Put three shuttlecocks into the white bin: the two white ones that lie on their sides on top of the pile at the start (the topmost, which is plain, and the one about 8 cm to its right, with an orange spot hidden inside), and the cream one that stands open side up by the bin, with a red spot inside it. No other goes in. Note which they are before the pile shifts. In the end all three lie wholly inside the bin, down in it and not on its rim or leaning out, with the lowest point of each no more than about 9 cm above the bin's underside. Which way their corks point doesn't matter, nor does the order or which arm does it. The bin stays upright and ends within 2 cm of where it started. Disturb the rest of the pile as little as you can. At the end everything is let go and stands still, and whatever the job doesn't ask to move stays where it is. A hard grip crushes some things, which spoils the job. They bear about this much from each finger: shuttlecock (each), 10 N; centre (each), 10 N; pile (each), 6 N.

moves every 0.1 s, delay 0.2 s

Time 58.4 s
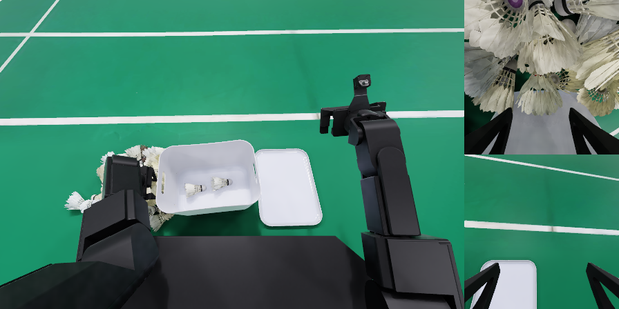C560 R573612347511554583598483499099e579609233 L428684315527596510487493599064e439608250

L508515500
L507514500
L506514500
L504509499
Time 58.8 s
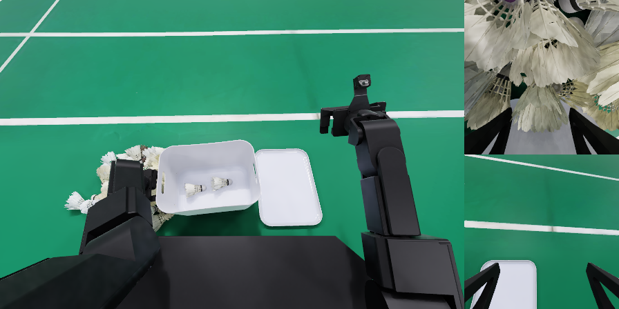C560 R573612347511554583598483499099e579609233 L429689316527596510487493599064e439608252

L502504499
L499501500500500500495
L498500501501500500495
L498500501501500500495
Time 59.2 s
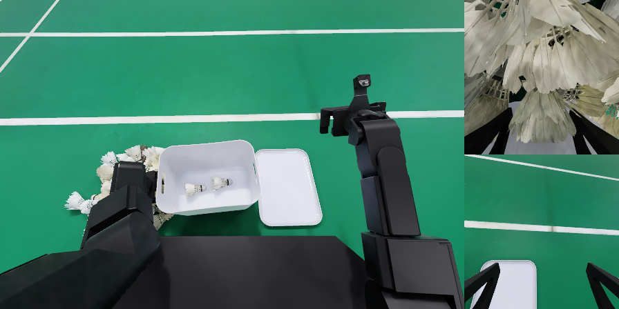C560 R573612347511554583598483499099e579609233 L431692316528596509487494599062e440607254

L497500501501500500495
L497501500500500500495
L497501499500500500495
L499501500500500500495
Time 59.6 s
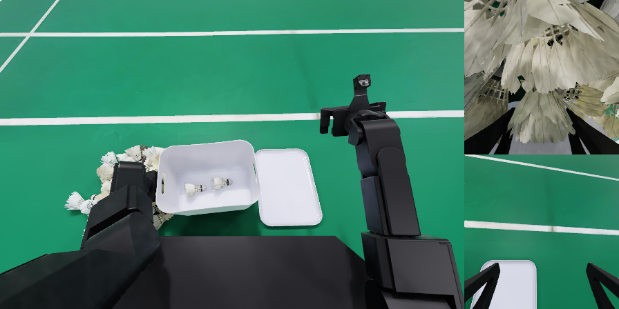C560 R573612347511554583598483499099e579609233 L431692316528596510487494599053e440607254

L499501500500500500495
L499501500500500500495
hold
L497493500
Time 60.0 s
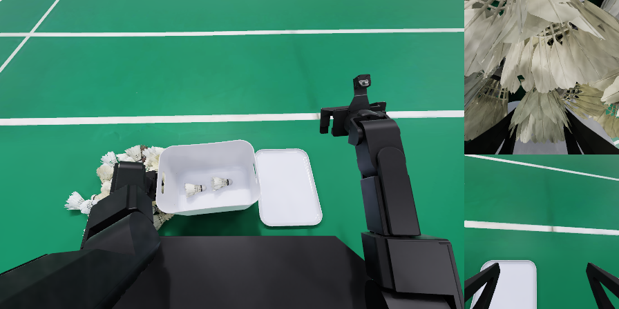C560 R573612347511554583598483499099e579609233 L431692316528596510487494599047e440607254

L494485500
L489478502502501503500
L487477498501501504500
L487478495500501503500
